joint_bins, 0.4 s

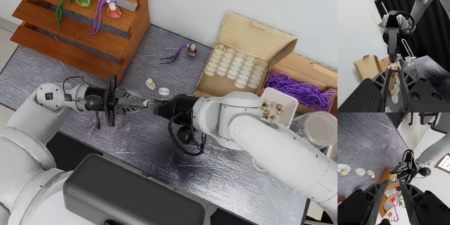R joints -31 -39 9 -130 -52 -32 30, 251 90 210, 0 77 -64, -51 55 66, 32. L joints 126 -59 -100 -108 -28 -38 -68, 249 116 190, 32 -95 6, -87 -32 -38, 18. Camera 115 -17 823, 21 10 -97, 41 -91 0

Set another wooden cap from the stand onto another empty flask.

127 124 126 130 125 130 129 102 128 128 128 128 128 128 128 34
